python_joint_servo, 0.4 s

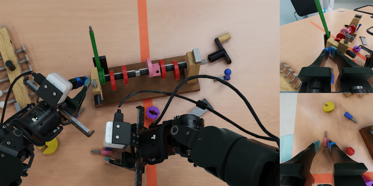R joints 26 9 -72 45 13 32 4, 195 75 14, -1 76 -65, 99 -10 -13, 20. L joints -10 -31 36 55 -17 -25 -25, 325 115 85, 69 -64 -34, -68 -74 0, 0. Camera 40 25 918, 30 -2 -95, -6 -100 0
right.servo_j([0.447, 0.156, -1.262, 0.794, 0.235, 0.565, 0.063])
right.gripper.move(0.020)
left.servo_j([-0.166, -0.543, 0.629, 0.958, -0.294, -0.433, -0.437])
left.gripper.move(0.000)

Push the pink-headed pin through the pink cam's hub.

right.servo_j([0.503, 0.128, -1.303, 0.723, 0.197, 0.627, 0.128])
right.gripper.move(0.021)
